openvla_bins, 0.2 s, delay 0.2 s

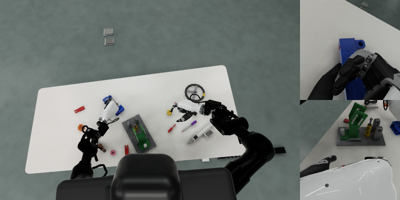R 135 90 1115, -70 60 38, -48 -79 37, 55, tips -36 107 225, -28 177 203, -40 120 159, -60 125 150, -80 130 142. L -253 33 1307, -16 -22 96, 82 -57 1, 37, tips 36 117 224, 31 171 207, 41 123 159, 61 128 151, 82 135 145. Camera 1224, -2 -41 -91

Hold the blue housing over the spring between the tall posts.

128 128 128 128 128 128 153 128 128 128 128 128 128 128 128 128 128 128 128 128 128 128 128 117 104 127 128 128 0 128 128 128 128 128 128 128 128 128 128 128 128 128 128 128
